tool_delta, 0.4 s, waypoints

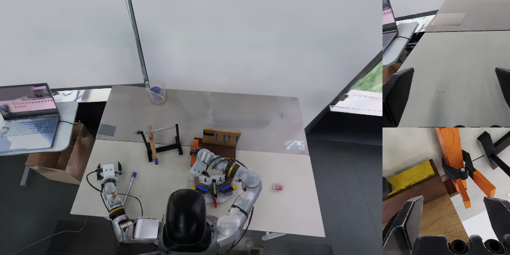R 47 1005 452, -12 84 52, -87 -34 35, 61. L -409 1074 423, -29 30 91, 95 22 23, 81. Camera 1136, 0 86 51, 100 0 0

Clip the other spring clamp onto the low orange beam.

R510474483469505549505 L500500500
